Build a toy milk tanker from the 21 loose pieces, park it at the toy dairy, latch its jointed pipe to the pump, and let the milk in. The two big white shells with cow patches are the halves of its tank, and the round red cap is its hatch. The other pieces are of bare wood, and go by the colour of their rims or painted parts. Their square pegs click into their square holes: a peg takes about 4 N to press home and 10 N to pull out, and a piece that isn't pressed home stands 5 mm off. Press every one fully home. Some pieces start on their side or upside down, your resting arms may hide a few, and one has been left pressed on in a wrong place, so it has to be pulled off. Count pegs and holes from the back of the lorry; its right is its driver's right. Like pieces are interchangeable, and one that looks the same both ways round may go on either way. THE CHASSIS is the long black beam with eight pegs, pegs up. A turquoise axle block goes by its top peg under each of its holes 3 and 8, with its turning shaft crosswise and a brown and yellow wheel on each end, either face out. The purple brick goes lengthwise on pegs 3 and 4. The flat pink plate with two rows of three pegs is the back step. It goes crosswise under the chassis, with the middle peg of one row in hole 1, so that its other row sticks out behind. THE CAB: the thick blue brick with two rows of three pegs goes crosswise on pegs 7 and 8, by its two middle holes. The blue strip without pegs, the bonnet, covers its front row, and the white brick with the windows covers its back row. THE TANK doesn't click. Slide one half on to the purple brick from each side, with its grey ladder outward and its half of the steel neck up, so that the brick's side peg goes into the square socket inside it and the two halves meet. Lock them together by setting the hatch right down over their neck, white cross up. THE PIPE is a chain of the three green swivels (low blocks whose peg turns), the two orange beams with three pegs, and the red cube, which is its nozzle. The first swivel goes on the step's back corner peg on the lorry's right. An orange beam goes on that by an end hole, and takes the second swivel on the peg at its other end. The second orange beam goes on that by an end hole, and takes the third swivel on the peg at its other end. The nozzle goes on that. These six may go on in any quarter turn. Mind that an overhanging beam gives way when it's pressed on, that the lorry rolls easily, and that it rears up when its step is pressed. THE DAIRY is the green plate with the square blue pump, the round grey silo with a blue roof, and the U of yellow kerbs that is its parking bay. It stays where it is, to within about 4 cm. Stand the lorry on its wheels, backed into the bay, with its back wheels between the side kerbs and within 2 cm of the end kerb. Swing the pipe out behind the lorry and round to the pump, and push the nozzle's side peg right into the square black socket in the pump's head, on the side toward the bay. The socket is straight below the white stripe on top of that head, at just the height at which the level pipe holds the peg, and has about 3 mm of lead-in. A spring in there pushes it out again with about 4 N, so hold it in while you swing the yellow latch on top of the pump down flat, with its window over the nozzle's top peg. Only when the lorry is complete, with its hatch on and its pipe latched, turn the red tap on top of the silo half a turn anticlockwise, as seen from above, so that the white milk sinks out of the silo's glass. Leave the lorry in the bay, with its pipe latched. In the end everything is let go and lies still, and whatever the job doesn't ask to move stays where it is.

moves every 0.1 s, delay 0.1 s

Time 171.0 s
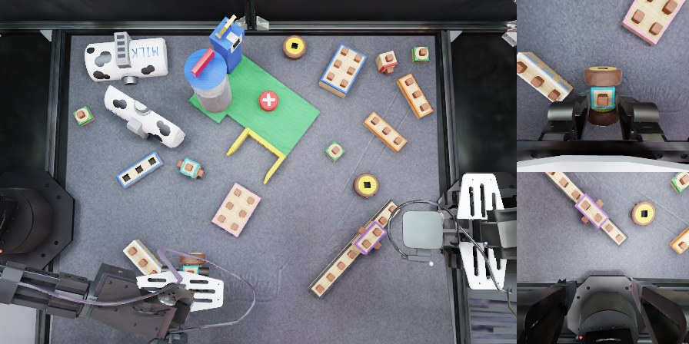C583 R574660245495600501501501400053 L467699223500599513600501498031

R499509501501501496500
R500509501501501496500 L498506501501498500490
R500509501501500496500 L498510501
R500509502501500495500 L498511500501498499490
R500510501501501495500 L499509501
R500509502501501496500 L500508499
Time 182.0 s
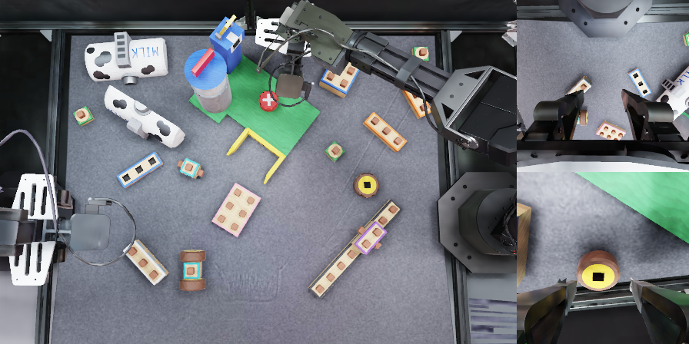C583 R519701341501597525599502488053 L423666246500600500500500600053

R509518501
R509518501
R509516500
R508514501
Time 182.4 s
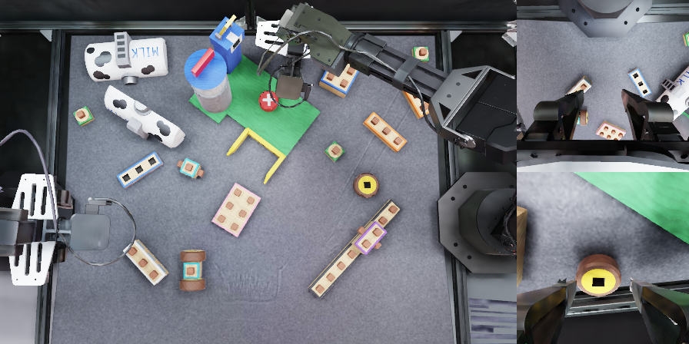C583 R519704341501597525599502488053 L423666246500600500500500600053

R509511501
R509511501
R509510501
R508512500
R509511501
R508511500
R508511500
R509511500
R509511501
R506509500
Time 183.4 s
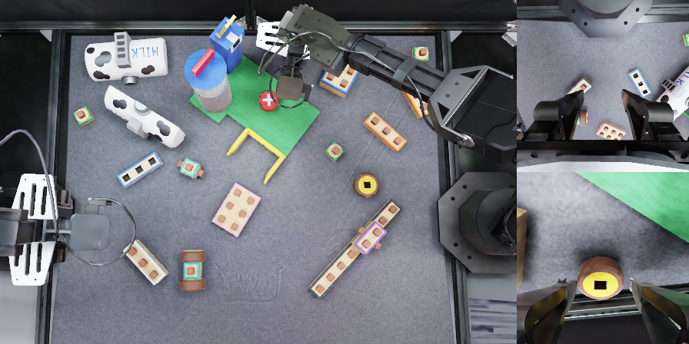C583 R520705341501597524599502488053 L423666246500600500500500600053

R506507501
R505507500
R504506501
R505506501
R505507500
R505506500
R505506500
R504506499
R505506501
R505507500
R504505501
R505507500
R506507500
R504505501
R504506500
R504511501
R504515500
R504516499
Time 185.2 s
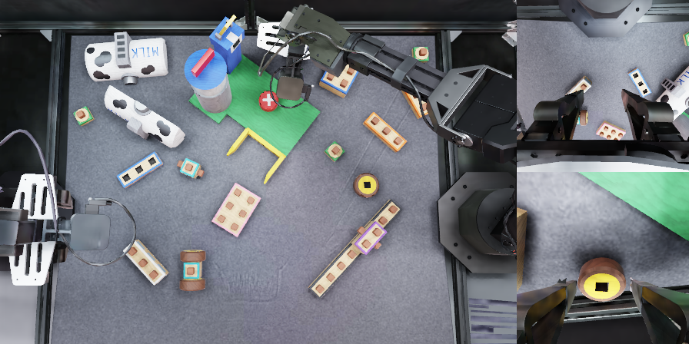C583 R520706341502597524599502487053 L423666246500600500500500600053

R506513500
R504513499
R505515500
R504515500
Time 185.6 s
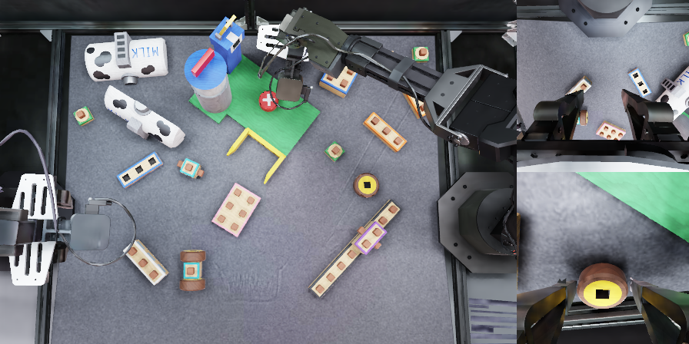C583 R520709341502597524599502487053 L423666246500600500500500600053

R505515499
R505511499
R505509499
R506509499
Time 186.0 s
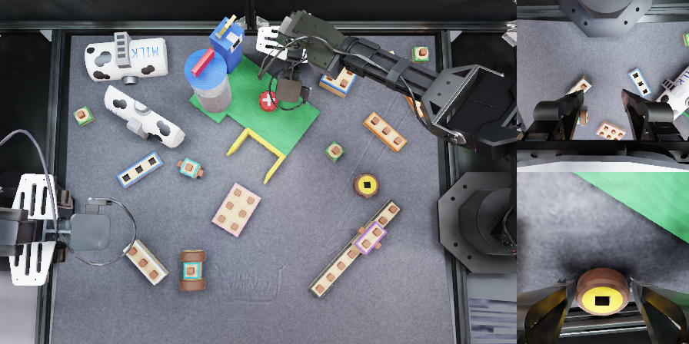C583 R520710342501597525599502487053 L423666246500600500500500600053

R506509499
R505508498
R506508499
R507509499
R506508499
R506508500
R505508498
R505508499
R505508498
R506509498
R506509498498501499460
R505509498499501499460
R506509499499501499460
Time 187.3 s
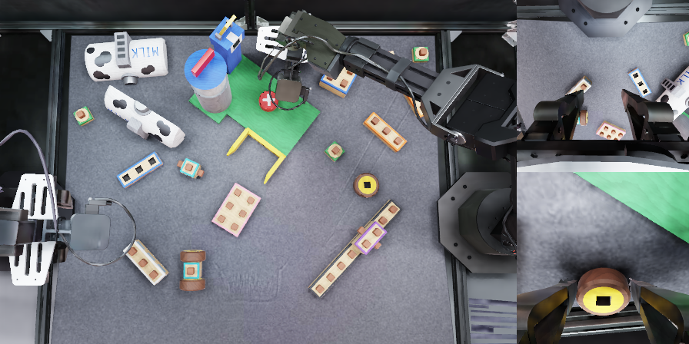C583 R520710342501597525599502487050 L423666246500600500500500600053

R506508499499500498460
R505508498499500498460
R505508498
R506508499
R506508498
R506508498
R506508497
R506509498
R506508498
R506509498
R506508498
R506508499
R505509498
R506509498
R507509498
R506509497
R506509498
R506508498
R505508499
R506507500
R506508498
R506509498
R506508499
R506508499
R505507498
R505508498
R505508498
R505509498
R505508499
R506509497
R506508499
R505507498
R506508499
R506509497
R505508498
R506509499
R505508498
R506508498
R505507499
R505507499
R506507499
R506509499
R505495499
R505482499
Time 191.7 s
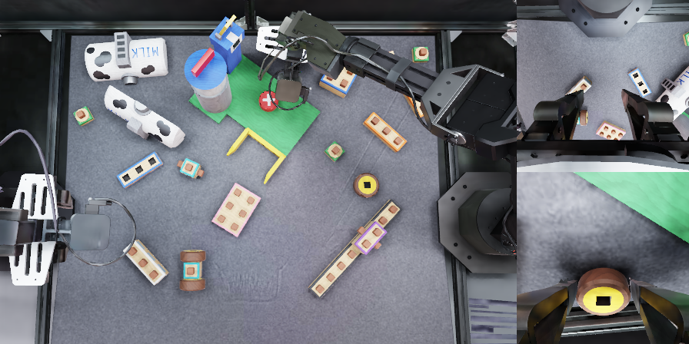C583 R520710342501597525599502487050 L423666246500600500500500600053

R505463499
R501446501
R498433505
R498431505
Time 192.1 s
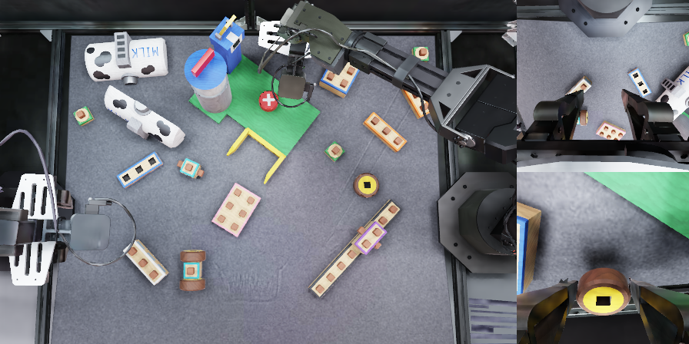C583 R522698341504597523599498487050 L423666246500600500500500600053

R499434503
R498433502
R499433502
R500432503
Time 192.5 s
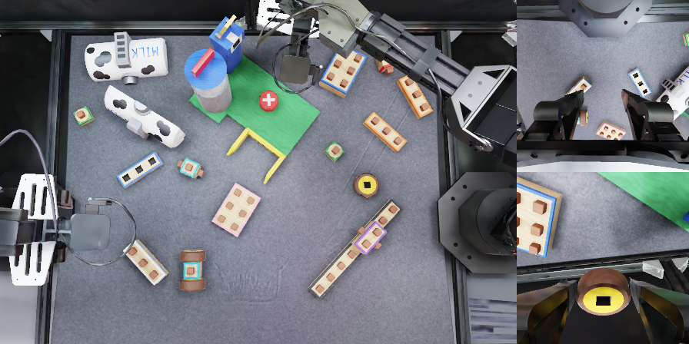C583 R521680341504597523599498487050 L423666246500600500500500600053

R493443483501502503490
R488455463500504503490
R480470441499504503490
R474482426499503503490
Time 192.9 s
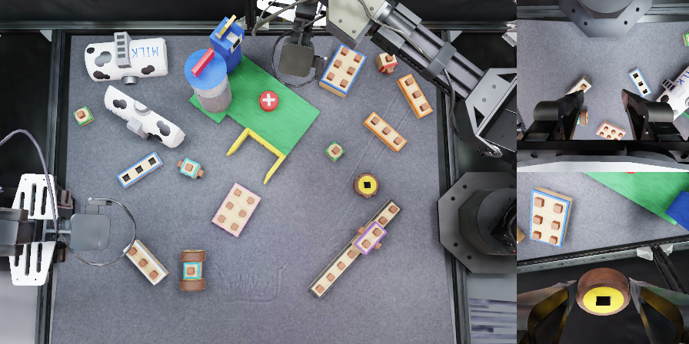C583 R519664332504598522598500481050 L423666246500600500500500600053

R476490420499504502490
R479494418498504501490
R485495421499504500490
R487495422499504500490
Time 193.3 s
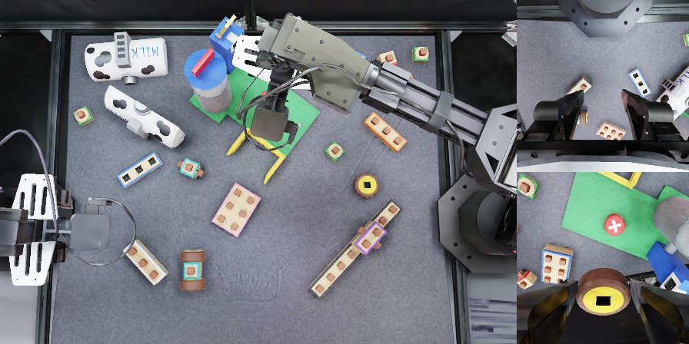C583 R511663304504598519597501475050 L423666246500600500500500600053

R488495420500504500490
R489495420500504500490
R491495419500504500490
R493496420501504499490
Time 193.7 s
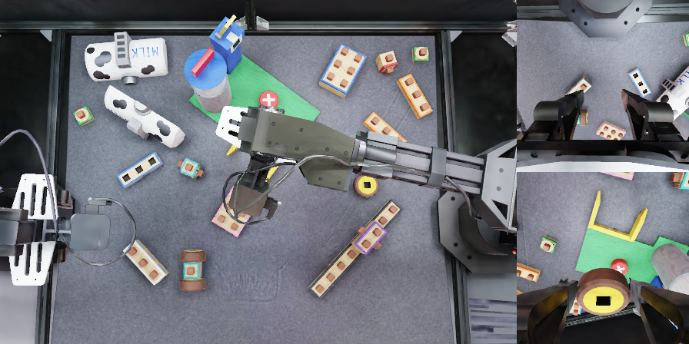C583 R507662276506598518595500468050 L423666246500600500500500600053

R494496419501504500490
R494496419502504500490
R495499419502504500490
R496499419502504500490
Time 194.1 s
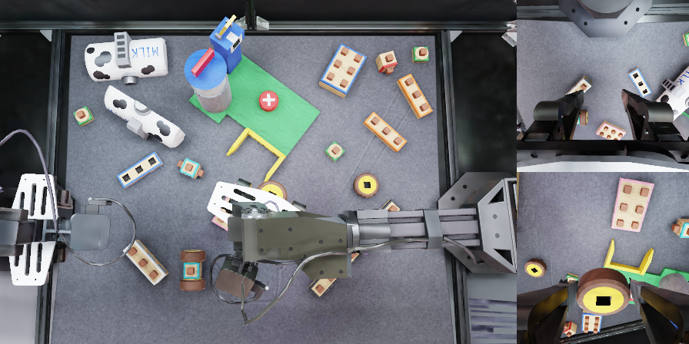C583 R506661249508598520592500461050 L423666246500600500500500600053

R498499419502504500490
R499500419503504500490
R498514425503503500490
R496529432502502501490
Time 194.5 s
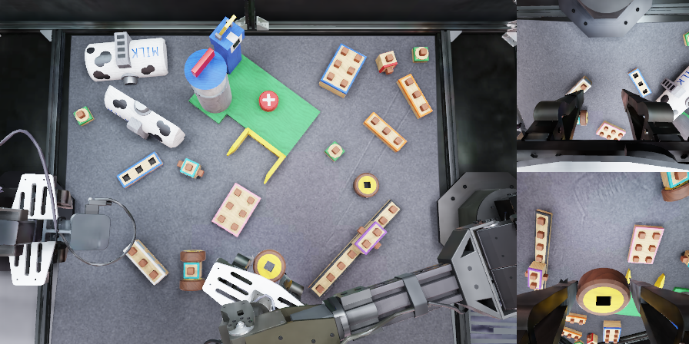C583 R505663221510597522589501455050 L423666246500600500500500600053

R491551455
R487565476
R487570490
R491571495
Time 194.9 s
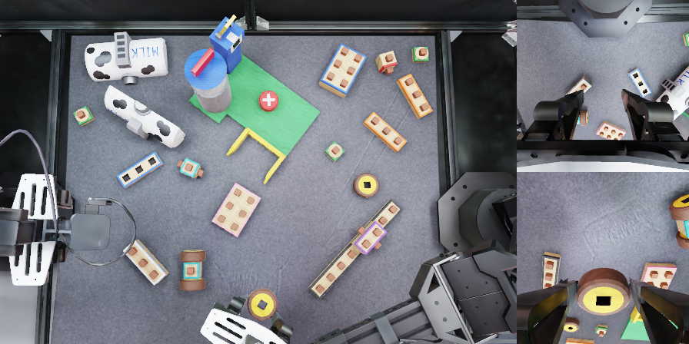C583 R501683210509597523589503454050 L423666246500600500500500600053

R495554498
R499541499
R500522499
R501511498
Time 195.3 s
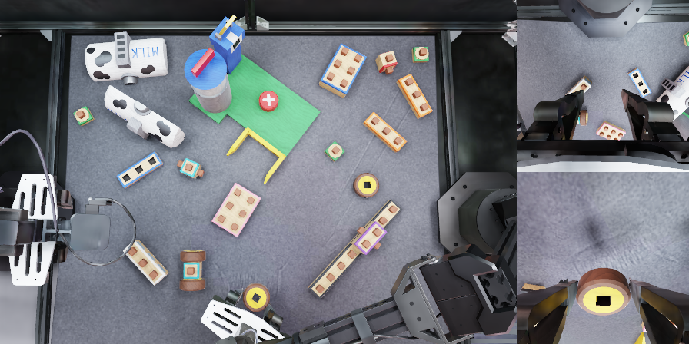C583 R500698209509597523589503454050 L423666246500600500500500600053

R501503498
R502503498
R501501498
R502501499
R502501499
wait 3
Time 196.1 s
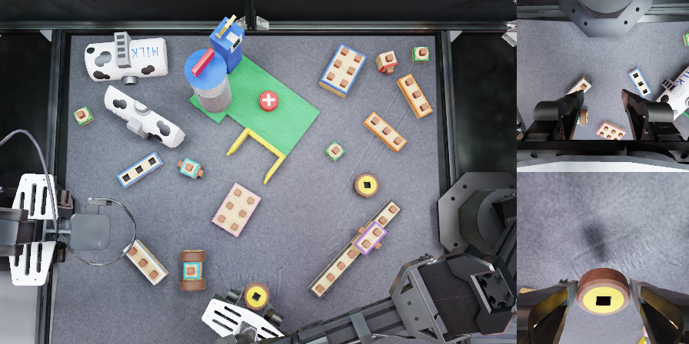C583 R500699210509597523589503454050 L423666246500600500500500600053

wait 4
R499501501501514500490
R498503500501526500490
R496504500500536500490
R495504502500540500490
R494503501499542500490
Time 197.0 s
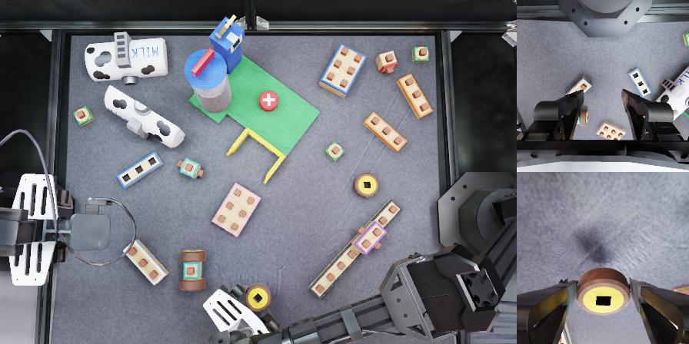C583 R499700209517597519563504422050 L423666246500600500500500600053

R494504500499542500490
R495504499499542500490
R495504499499542500490
R494503499499541501490
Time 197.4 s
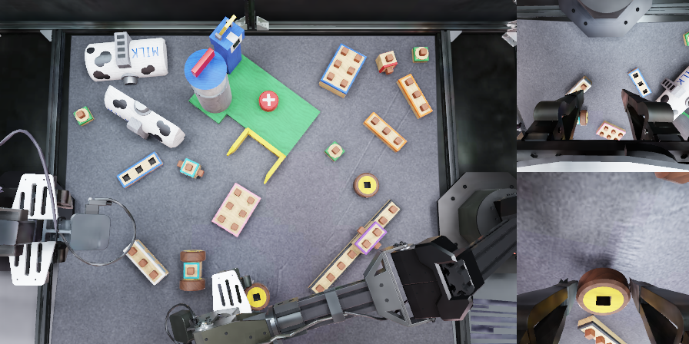C583 R498702210525597507512504401050 L423666246500600500500500600053

R493503499500541501490
R494505499500540501490
R496505500499539500490
R496507500499525501490
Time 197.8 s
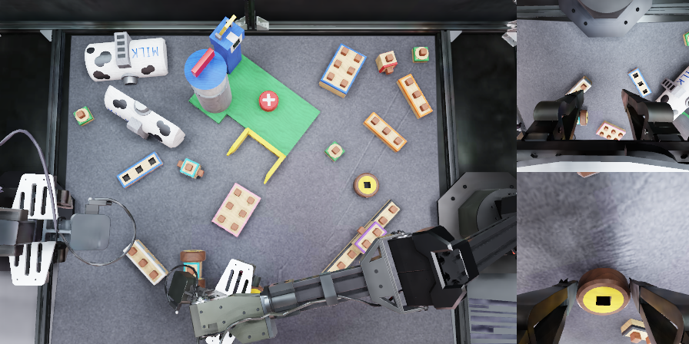C583 R496706210526596494461505408050 L423666246500600500500500600053

R496507500499511502490
R498509498499503502490
R498511497
R499508499
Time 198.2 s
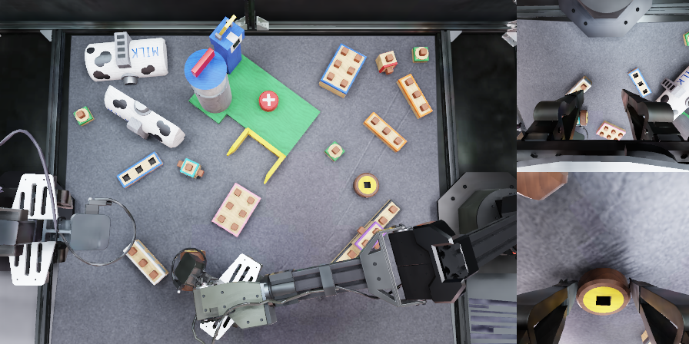C583 R495710211524597491451503413050 L423666246500600500500500600053

R499503500
R501503499
R501502500
hold
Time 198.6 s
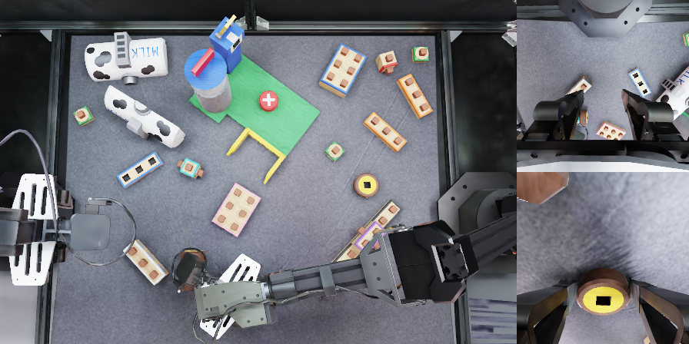C583 R495710211523597490451503413050 L423666246500600500500500600053

hold
hold
R500502499
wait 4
R500499500
R500498499
R500498500500500500514
R500498499
hold
hold
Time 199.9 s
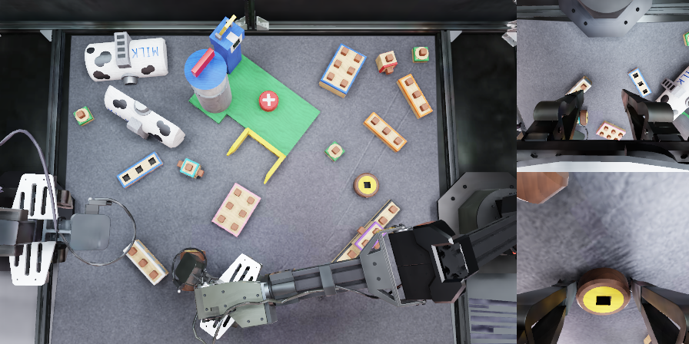C583 R495710211523597490451503413053 L423666246500600500500500600053

R500498500
R500498499
R500486500
R500473499
R498455501
R495439503500500504500
